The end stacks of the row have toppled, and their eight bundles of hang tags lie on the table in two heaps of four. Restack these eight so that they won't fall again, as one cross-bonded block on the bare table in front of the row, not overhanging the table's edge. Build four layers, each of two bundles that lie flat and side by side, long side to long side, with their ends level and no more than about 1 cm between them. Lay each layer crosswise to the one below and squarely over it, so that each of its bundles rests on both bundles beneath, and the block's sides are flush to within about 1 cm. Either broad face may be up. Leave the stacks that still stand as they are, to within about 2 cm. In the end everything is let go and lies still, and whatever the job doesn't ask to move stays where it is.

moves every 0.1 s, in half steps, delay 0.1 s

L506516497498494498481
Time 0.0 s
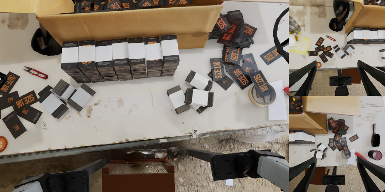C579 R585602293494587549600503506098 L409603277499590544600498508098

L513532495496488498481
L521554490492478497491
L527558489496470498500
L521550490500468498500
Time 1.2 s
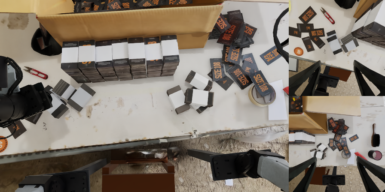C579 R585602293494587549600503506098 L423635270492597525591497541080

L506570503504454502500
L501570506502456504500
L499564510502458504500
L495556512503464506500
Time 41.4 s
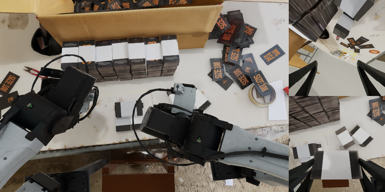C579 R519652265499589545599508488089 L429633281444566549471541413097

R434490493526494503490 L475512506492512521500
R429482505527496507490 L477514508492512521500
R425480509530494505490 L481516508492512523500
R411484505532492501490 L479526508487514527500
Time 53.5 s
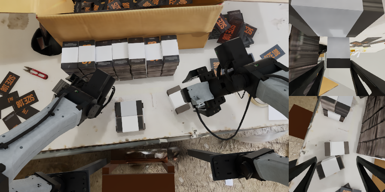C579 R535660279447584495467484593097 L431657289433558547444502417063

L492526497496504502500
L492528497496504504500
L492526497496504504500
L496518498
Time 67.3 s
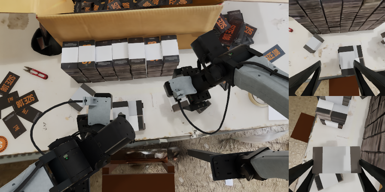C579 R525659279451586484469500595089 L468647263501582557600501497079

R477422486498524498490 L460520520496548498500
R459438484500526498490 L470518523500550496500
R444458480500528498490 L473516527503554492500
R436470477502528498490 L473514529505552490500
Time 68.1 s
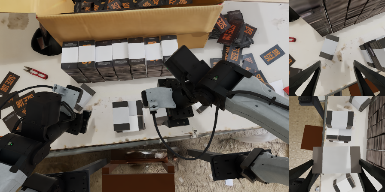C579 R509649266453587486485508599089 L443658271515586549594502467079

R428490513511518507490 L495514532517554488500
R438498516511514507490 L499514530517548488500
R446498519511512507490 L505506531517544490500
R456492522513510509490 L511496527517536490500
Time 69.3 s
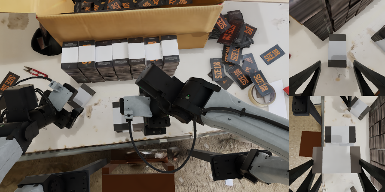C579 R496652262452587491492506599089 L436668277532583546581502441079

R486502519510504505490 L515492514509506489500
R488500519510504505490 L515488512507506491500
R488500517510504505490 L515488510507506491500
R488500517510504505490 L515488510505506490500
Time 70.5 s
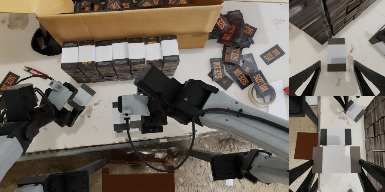C579 R494653265450586496493501600089 L437667279537580548579500439079

R498508498 L507508507502502500500
R494518497 L515514516504504500500
R494526497 L515526516
R496532500 L513532513
R498530502 L505534507500498500500
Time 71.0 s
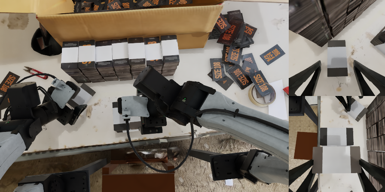C579 R494656264450587495493501600089 L439670281538579548578501438079

R496522504 L500530504
R493516505 L496526502500494502500
R493512505 L496522500
R496514504 L496516498
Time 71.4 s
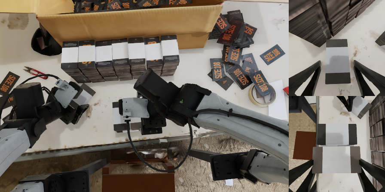C579 R494659264450587495493501600089 L439674282538579548578500438079

R498516504 L496512498
R498520502 L496508498
R498516502 L496510496
R498510502 L497512494496498502500
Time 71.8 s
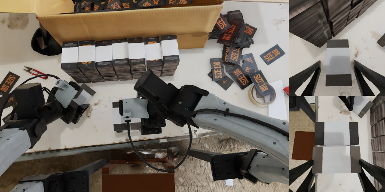C579 R494662264450587495493501600089 L439674282538578550579501439079

R498504504 L497512494496498502500
R498502504 L497510492
L497506494
L498502498
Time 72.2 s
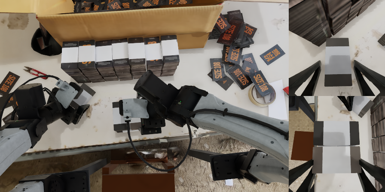C579 R493662264450586496493501600089 L439675282537579549579500439079

hold
hold
hold
R500500500498502500514 L500498500500500500460
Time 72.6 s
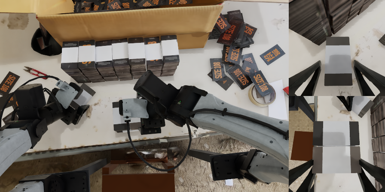C579 R493663265450586496493501600089 L439675281537579549580500439079

R500500500498502500510 L500498500500500500460
R500500498498500500508 L500500500500500500473
L500500500500500500487
L500498500500500500488
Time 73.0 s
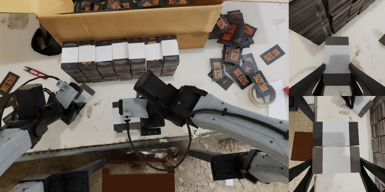C579 R493663265449586496493501600097 L439675281537579548580500439046

L500498500500500500488
R502492498 L504484498
R500482498 L506470497
R500472498 L515442495498506502490
R498462498 L520418500500512502490
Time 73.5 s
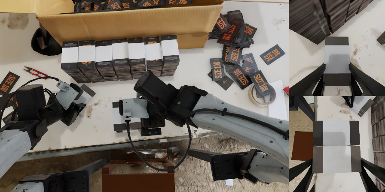C579 R493663264450587495493502600097 L439674280537580547579499439046

R498464500 L518422506502512502490
R500442498504494500500 L524418496500524504490
R504418498508490499500 L532416483493536505490
R531420507515484495500 L538410484493542505490
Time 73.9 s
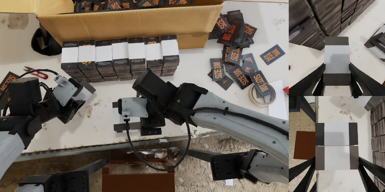C579 R493659264452587494493503600097 L442663281538581544575501434046

R565438515519478492500 L540408484498542502490
R593464515521474486500 L539418476496540500490
R602488520522474484500 L543428470494540497490
R605506515520472482500 L549430473496540496490
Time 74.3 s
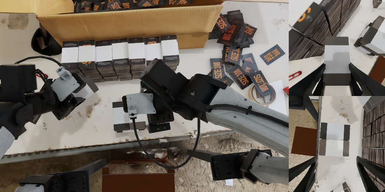C579 R500651268453588497485495599097 L447650281542583536562503422046

R605516511520468480500 L555432475496540496490
R578510506516474485500 L542452480497530494490
R576506508518472486500 L548462479495530493490
R581506510517472488500 L557468478495530493490
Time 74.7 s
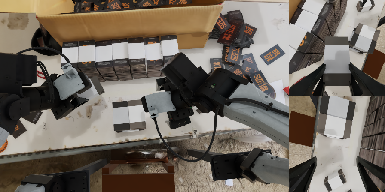C579 R513653270460592498474490596097 L453641279547584528549503413046

R595512516518470484500 L572464479497534492490
R576508508515476487500 L556466487501526490490
R574508505516472485500 L556474487501526490490
R580510506516470485500 L562480486501528490490
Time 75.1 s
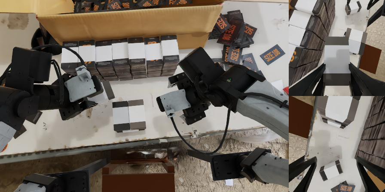C579 R524655274464593501465485592097 L461638276550584520537501407046

R595514512516468483500 L578480484501534488490
R576510506512474485500 L561480490501526488490
R566514501510472485500 L559486494503524486490
R560516498510474485500 L557490496503524486490
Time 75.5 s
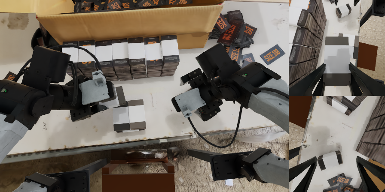C579 R535658277469595504455482587097 L469638273553584512524499403046

R563520496510474485500 L561492494505526486490
R558518500509478487500 L557492498505524486490
R544510500509480491500 L546486503508518485490
R530510501509484493500 L538490506505514486490
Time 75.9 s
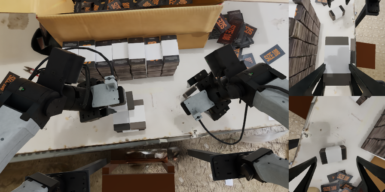C579 R543662278474597503446483582097 L476640271555583507514498401046

R522512500507488495500 L531494507505510486490
R518512498507492495500 L528500505503510488490
R518512500504494496500 L526504503503508488490
R516514498504494496500 L522508498501508490490
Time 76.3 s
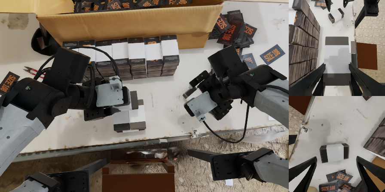C579 R545664278475597504442482580097 L479641272557582507512500401046

R516514500502494496500 L520512496499508490490
R514514497502496496500 L520508498499506490490
R512510497 L518504498499506490490
R513508495 L518500498499506492490
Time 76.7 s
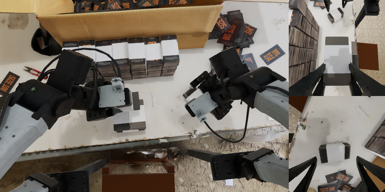C579 R546666279475597505441480579097 L480643272557582507511501401046

R513504495 L516496498499506492490
R511502493499498494500 L514496497499506492490
R511502491499498494500 L512496497499504492490
R511504491499498494500 L512496497499504492490
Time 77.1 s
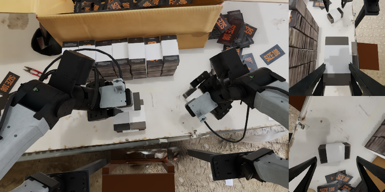C579 R546667279475597506441480578097 L480643272557582506510501400046

R509502491 L512496497499504492490
R507502491 L508498497499504494490
R505500492 L504500498
R505500494
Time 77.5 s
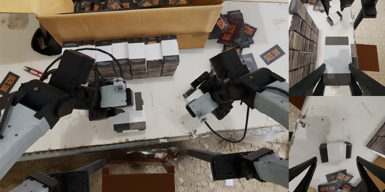C579 R547667279477597506440481578097 L482643272560580505509500400046

R502498496
hold
hold
hold
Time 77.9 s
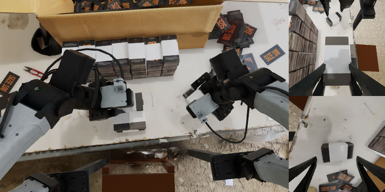C579 R548667278478597505440482578097 L482643271561579504508500400046

hold
hold
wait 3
R500510504 L498512500500498502490
R499518506502500502500 L496526502
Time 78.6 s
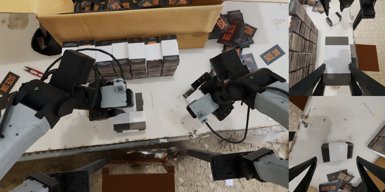C579 R548667278478597505440482578097 L482643271561579504507500400046

R495524506 L496532502
R493528509 L497532506
R482522516502496502500 L499528508
R474520519 L501526510
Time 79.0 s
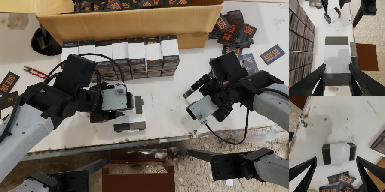C579 R548670277478597505440482578097 L481648270560580503507498400046

R472518519500496502500 L501528510
R470512521502496502500 L501528510
R476504522 L501518510
R484506520498500498500 L501508510
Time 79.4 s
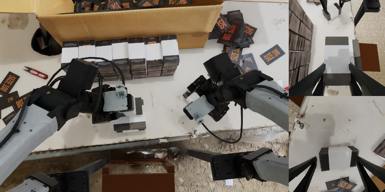C579 R546673277478598502438484577097 L481653270560580503507498400046

R492510517493502491500 L501498510506498499490
R496514516487504489500 L499498508
R501516508485504486500 L499498506
R505516507483504486500 L497498506
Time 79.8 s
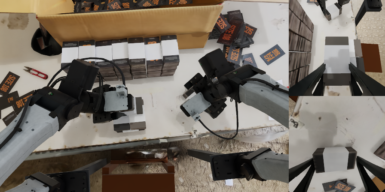C579 R545674280481598499437489577097 L482654271561579504507499400046

R506518505483504486500 L498498504
R504516504485504486500 L498498504
R504510502489504491500 L498498504
R502504500493504493500 L498498504
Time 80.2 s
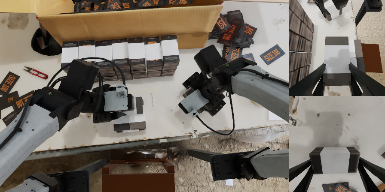C579 R546677280487599493437497578097 L482654271561579504507500400046

R500502500494504495500 L498498502
hold
R498504502
R498504502
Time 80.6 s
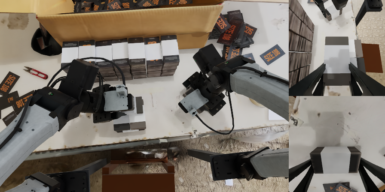C579 R546677280488599491438500578097 L482654271561579504507500400046

hold
hold
hold
hold
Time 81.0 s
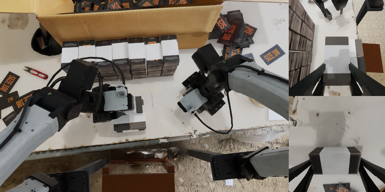C579 R546677280489599490438501579097 L481654271560580505508501400046

hold
R500500500500498500478 L500500500498500500530
R500500500500498500478 L500500500498500500530
R500500500502498500487 L500500500498500500520
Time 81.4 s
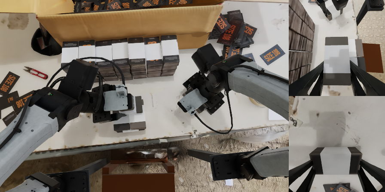C579 R546677280489599490438501579089 L481654271560580506508501400065

R500500502502498502487
R500500502502500502487
hold
R500484500 L500494500
R500466500 L502490500
R494442499500508500490 L502480500
R490420499502518500490 L502472500
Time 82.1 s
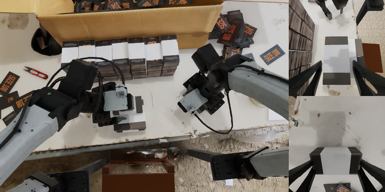C579 R546676280490599489439502579089 L481653271560580505508500400075

R484414496502532498490 L502462500
R485420486500544496490 L500454498
R486430480497554494490 L494446497500498500500
R484434478497558494490 L488442495500498504500
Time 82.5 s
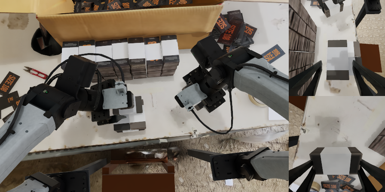C579 R543665281489599493449500586089 L482648272560580506508501400075

R482434480497562494490 L473444491497496506500
R480432484498562496490 L463448490497496510500
R478432484500564496490 L449458489495496512500
R476434483500564496490 L443464486497498514500
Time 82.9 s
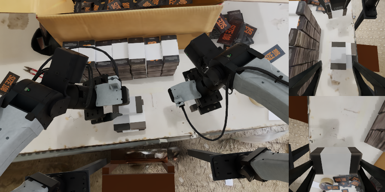C579 R539657278491599494472503596089 L478639272560580508512501401075

R474434483500564498490 L439468484497498514500
R474434483502564498490 L438472482497500514500
R472438483502564498490 L435474483499500514500
R468442481502564498490 L433478483499500514500
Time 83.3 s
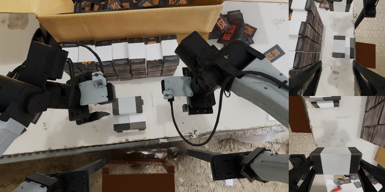C579 R533648276492600497499503600089 L470633272556582509515500401075

R462448480502564498490 L434484481499502514500
R460456482502566498490 L434486481499502512500
R456468481502566498490 L434488481499502512500
R453478483502566498490 L433490483499502512500
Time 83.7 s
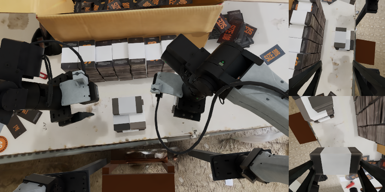C579 R526641272492600501526501597089 L459630271553584511519501402075

R449484483502566500490 L434492481499504512500
R447484487504566500490 L434494481499504512500
R445486488504568502490 L434494481499504512500
R445488488506568503490 L436496481499506514500
